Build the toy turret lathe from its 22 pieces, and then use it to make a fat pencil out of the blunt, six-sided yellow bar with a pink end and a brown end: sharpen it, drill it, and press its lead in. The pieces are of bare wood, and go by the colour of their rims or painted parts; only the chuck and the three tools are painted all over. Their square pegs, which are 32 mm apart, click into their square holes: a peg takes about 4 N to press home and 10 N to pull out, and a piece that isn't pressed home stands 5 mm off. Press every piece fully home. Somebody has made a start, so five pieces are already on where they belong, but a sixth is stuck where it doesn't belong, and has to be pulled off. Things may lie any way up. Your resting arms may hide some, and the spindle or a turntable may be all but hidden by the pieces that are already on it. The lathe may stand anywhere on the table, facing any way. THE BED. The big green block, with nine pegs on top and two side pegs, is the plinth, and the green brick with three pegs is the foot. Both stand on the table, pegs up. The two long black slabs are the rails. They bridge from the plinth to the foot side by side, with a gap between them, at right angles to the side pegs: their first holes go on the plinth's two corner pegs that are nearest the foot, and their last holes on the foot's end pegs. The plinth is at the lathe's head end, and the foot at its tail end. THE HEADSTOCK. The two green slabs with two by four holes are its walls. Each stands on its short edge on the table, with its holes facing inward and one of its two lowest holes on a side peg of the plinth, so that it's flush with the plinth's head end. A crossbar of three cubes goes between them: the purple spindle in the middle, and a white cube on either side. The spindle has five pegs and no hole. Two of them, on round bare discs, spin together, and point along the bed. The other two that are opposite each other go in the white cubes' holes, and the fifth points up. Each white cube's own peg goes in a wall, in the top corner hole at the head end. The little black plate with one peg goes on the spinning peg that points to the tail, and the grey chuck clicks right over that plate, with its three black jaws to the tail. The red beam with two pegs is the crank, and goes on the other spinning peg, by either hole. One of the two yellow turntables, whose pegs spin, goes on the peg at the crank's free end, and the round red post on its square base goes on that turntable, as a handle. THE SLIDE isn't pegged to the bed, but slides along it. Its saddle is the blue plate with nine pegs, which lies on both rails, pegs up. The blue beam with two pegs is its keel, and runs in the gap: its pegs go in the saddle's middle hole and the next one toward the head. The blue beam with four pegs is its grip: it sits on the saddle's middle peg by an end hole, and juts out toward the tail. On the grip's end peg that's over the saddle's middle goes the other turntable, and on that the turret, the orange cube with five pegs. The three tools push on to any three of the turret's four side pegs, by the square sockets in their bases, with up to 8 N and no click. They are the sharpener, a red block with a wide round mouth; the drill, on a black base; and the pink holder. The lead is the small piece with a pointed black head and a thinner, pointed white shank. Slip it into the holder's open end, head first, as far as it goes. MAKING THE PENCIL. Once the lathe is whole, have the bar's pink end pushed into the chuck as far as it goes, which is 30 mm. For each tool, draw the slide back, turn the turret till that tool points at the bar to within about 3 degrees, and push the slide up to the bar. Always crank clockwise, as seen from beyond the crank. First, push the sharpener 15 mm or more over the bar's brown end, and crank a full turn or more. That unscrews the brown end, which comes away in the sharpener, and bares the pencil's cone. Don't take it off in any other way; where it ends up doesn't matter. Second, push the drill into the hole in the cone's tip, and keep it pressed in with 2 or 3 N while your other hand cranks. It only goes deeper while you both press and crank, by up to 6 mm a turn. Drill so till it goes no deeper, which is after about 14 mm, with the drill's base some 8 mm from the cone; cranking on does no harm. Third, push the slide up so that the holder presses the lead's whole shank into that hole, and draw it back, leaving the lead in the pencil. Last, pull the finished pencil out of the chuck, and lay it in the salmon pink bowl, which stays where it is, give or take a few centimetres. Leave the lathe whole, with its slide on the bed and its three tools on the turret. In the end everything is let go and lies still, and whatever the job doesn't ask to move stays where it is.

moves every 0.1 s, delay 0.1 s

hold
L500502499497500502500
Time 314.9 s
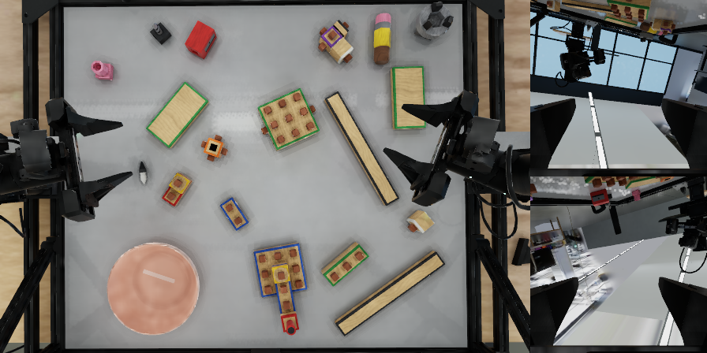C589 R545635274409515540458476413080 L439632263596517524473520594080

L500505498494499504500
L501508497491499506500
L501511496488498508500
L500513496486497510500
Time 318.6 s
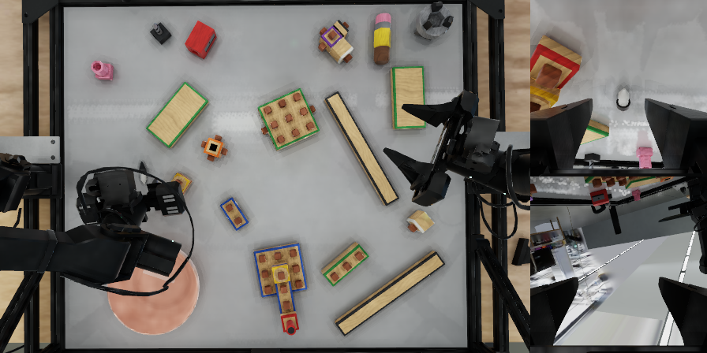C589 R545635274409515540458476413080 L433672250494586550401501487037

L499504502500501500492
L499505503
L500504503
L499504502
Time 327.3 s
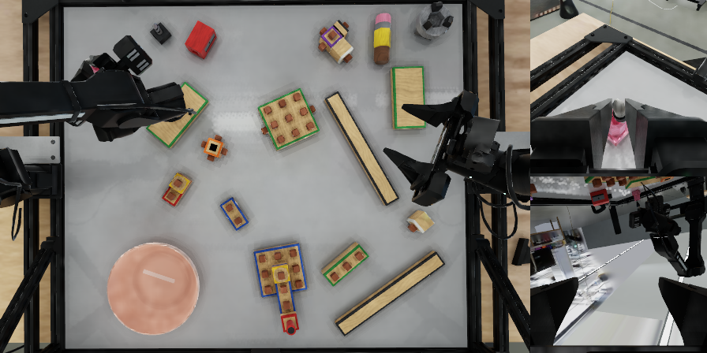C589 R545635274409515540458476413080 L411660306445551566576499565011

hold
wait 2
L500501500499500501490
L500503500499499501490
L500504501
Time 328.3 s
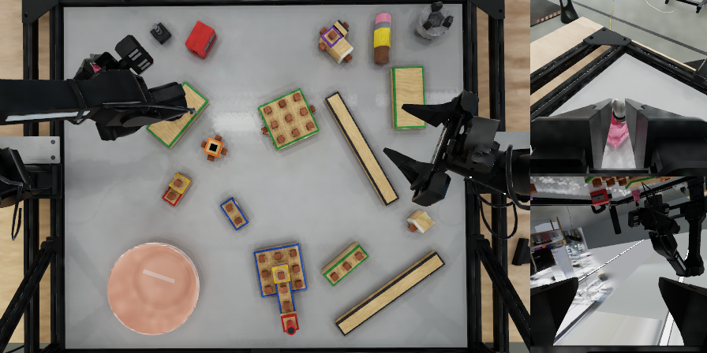C589 R545635274409515540458476413080 L411660307444549567577501564011

L499507499
L499508498
L499509498
L499508498
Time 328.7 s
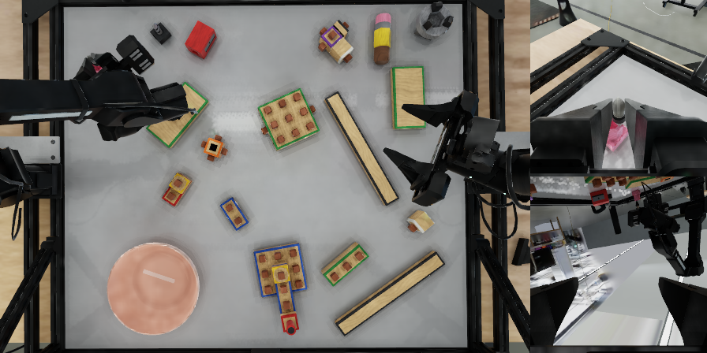C589 R545635274409515540458476413080 L412661308444547569577499563010

L498510497
L499511497
L499510496
L499509496497498499491
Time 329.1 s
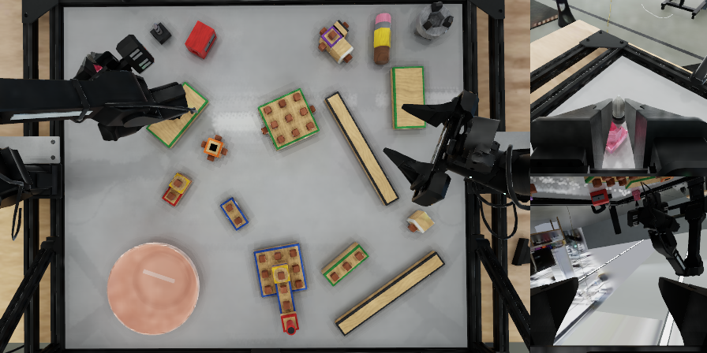C589 R545635274409515540458476413080 L412661308445546569578498563010

L499510496497498499491
L499510496497498499491
L499510496497499499491
L498509495497498499491
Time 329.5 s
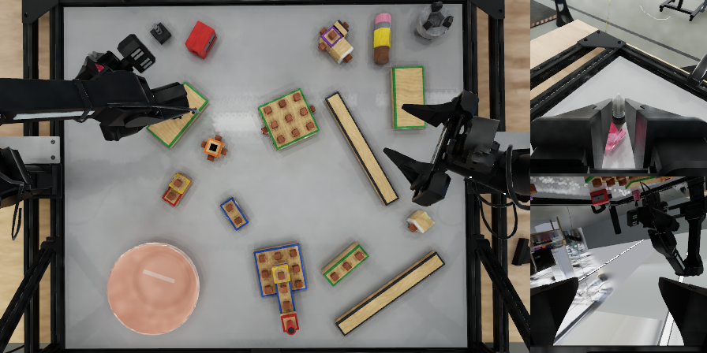C589 R545635274409515540458476413080 L413662309446547570577494564010

L496508494496498500491
L499502498
L501499501
hold
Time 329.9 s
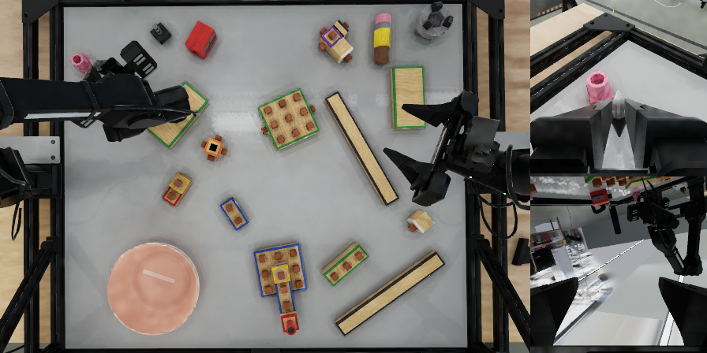C589 R545635274409515540458476413080 L411666306444551565576500566010

hold
L500502500
L501504500
L500505500
L500505500
L499503499
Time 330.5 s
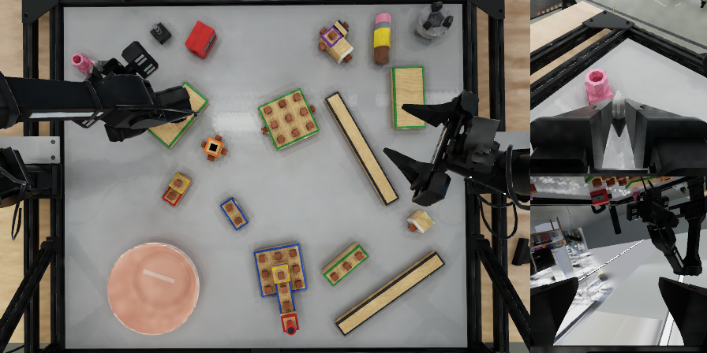C589 R545635274409515540458476413080 L412668307444551565576500566010

hold
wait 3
L500501500
L500501499502500501491
L500501499501500499491
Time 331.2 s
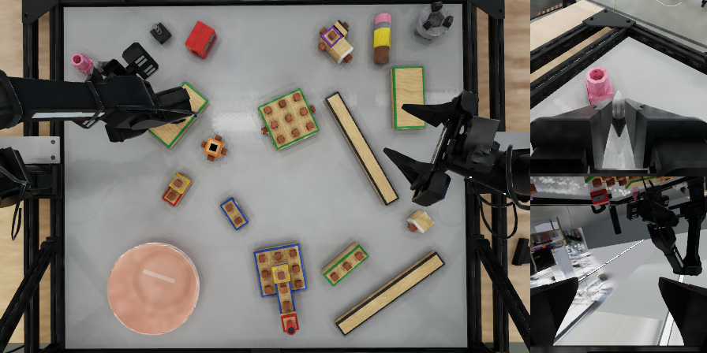C589 R545635274409515540458476413080 L411668306443551565575500566010

L500501500499500496491
L499501501497500498491
L500502501497500501491
L500501500499500502491
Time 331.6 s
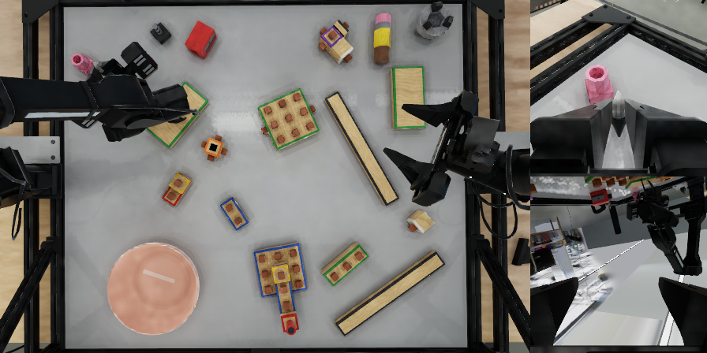C589 R545635274409515540458476413080 L411668306444553564575500566010

L501501500502500502491
hold
hold
hold
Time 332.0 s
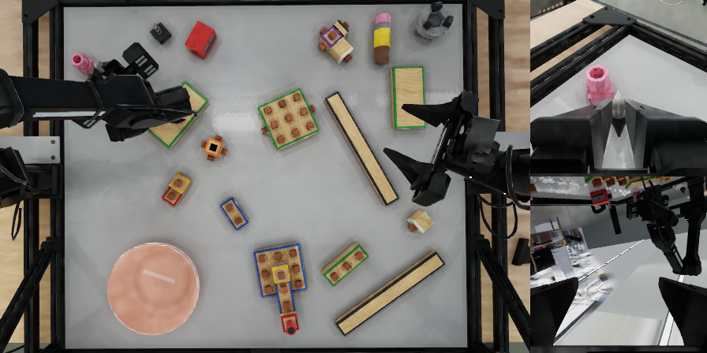C589 R545635274409515540458476413080 L411669306443552564575501566010

hold
L501490500
L501479500
L497472500497502498491
L493470500493504497491
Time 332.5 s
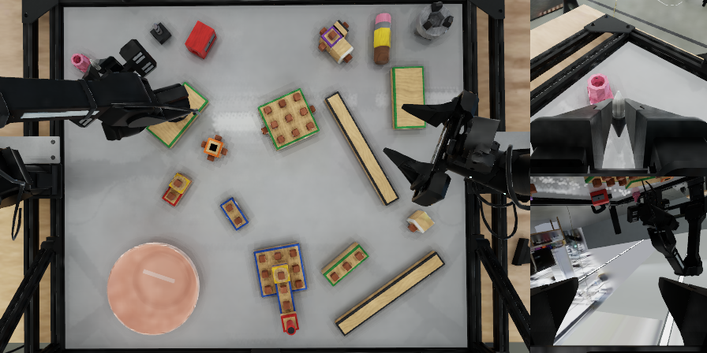C589 R545635274409515540458476413080 L411660306445554564576501564010

L489478500490508496491
L488486500490511494491
L490493501491513494491
L491495501492515494491
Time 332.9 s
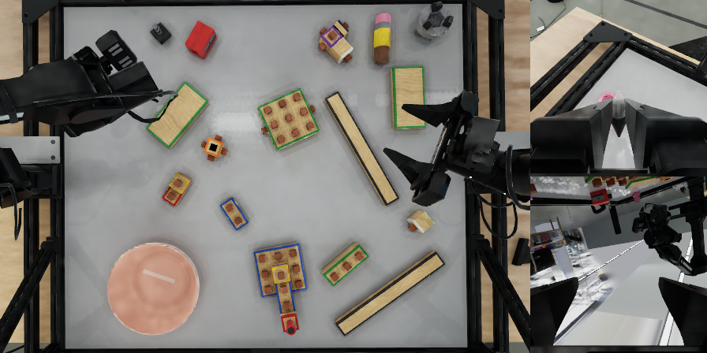C589 R545635274409515540458476413080 L406654306457565563584504553010

L494497501496515495491
L496500501498514496491
L497501501499511497491
L498502502501512498491
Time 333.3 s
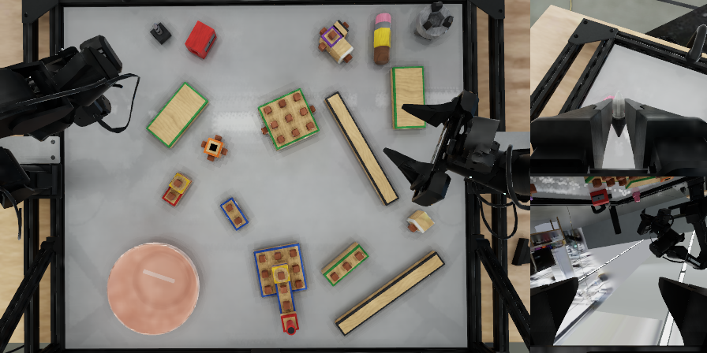C589 R545635274409515540458476413080 L404653307473570567593500537010

L499503503502514498491
L499502503502511498491
L500502502503510499491
L500503502505511500491
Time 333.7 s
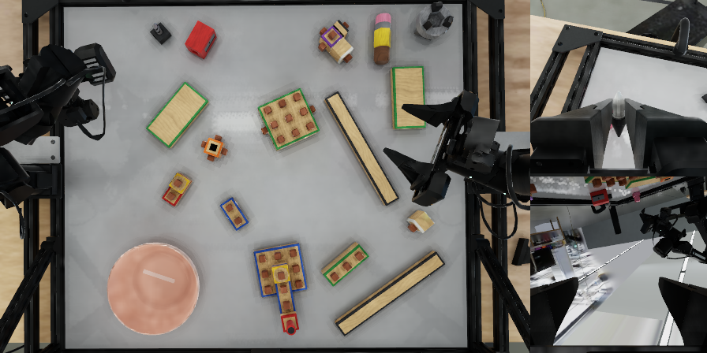C589 R545635274409515540458476413080 L403654308486568572598497522010

L500503503505511500491
L500502503507512501491
L500502503509513501491
L499500503511514503491
